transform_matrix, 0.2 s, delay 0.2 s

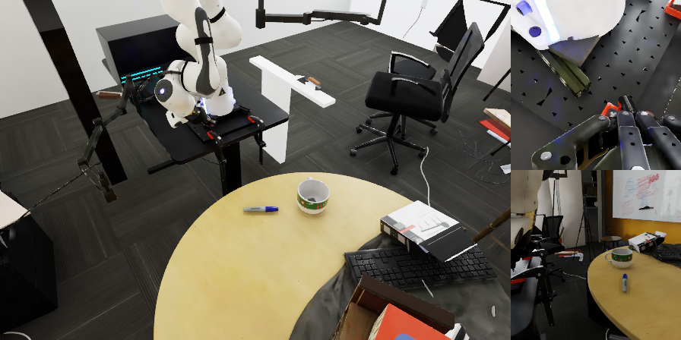R 132 -108 164, -30 56 -77, 87 50 2, 2. Camera 1113 -566 916, -59 42 -69, 58 82 0
matrix: -0.395 0.868 -0.300 0.132 0.666 0.496 0.558 -0.108 0.633 0.020 -0.774 0.164; gripper: 0.002

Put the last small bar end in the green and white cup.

matrix: -0.491 0.823 -0.285 0.206 0.682 0.567 0.463 -0.088 0.542 0.033 -0.840 0.199; gripper: 0.000
